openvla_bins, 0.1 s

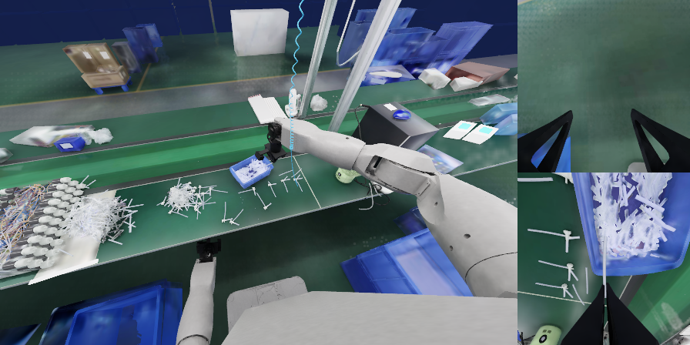R 80 -61 824, 0 60 80, -48 -70 52, 3. L -302 429 965, -21 -3 98, 98 0 21, 89. Base. Head -12 53. Camera 710, 0 -60 -80

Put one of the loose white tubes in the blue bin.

118 129 127 128 132 132 0 128 128 128 128 128 128 252 128 128 128 128 128
